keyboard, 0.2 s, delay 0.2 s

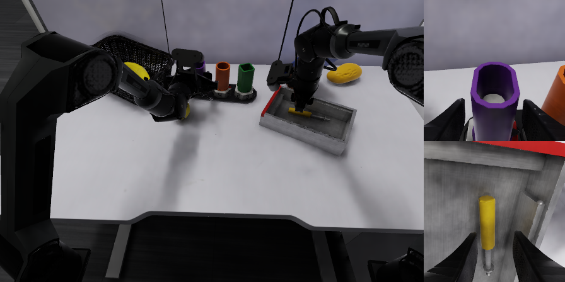R 247 474 529, 17 95 24, 34 -29 90, 31. L -45 453 631, 19 31 93, 98 1 -20, 50. Camera 536, -1 77 63, 100 1 0

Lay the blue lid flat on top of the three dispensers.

R> d3 r23 w2 i2 l1 L> r4 s5
